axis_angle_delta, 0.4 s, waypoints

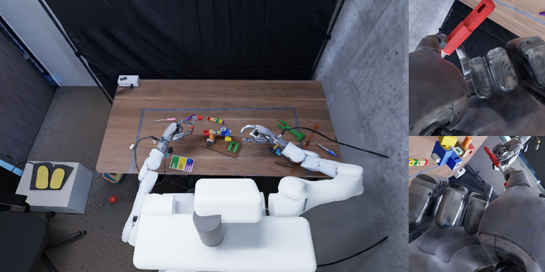R 433 -139 230, -16 95 -27, -99 -15 6, 29, tips -51 -146 239, -48 -182 239, -25 -147 137, -3 -149 133, 15 -155 126. L 501 136 212, 21 -91 -36, 97 24 -3, 17, tips -68 153 225, -69 180 226, -35 153 129, -16 156 127, 5 164 120. Camera -160 41 1321, 48 2 -88, -1 -100 -2

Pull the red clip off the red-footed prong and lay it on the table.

right position: 0.0 0.0 0.0; rotation: -0.96 -0.01 -0.26 0.1; gripper: 3.1; thumb: 0.0 0.0 0.0; index: 0.0 0.1 0.0
left position: 1.5 -6.7 0.8; rotation: -0.98 -0.20 0.03 9.5; gripper: 0.0; thumb: 0.0 0.0 0.0; ring: 0.0 0.0 0.0
